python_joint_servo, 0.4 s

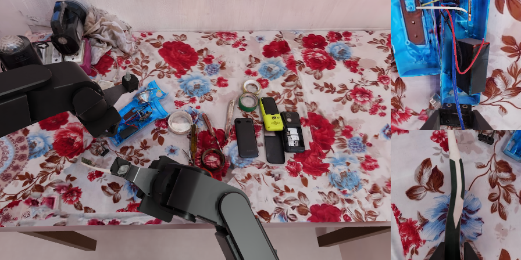R joints -22 14 25 -91 -25 43 65, 436 -34 58, 34 54 -77, 92 -37 14, 14. L joints 76 -11 -105 50 87 -9 -62, 569 58 55, 6 -8 -100, -77 -63 1, 25. Camera 264 -127 592, 48 -1 -87, -2 -100 1
right.servo_j([-0.385, 0.241, 0.438, -1.589, -0.442, 0.755, 1.127])
right.gripper.move(0.014)
left.servo_j([1.322, -0.197, -1.835, 0.881, 1.520, -0.157, -1.077])
left.gripper.move(0.025)

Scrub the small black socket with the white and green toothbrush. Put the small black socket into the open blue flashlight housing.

right.servo_j([-0.406, 0.232, 0.426, -1.480, -0.547, 0.764, 1.170])
right.gripper.move(0.000)
left.servo_j([1.303, -0.191, -1.824, 0.866, 1.490, -0.158, -1.086])
left.gripper.move(0.000)
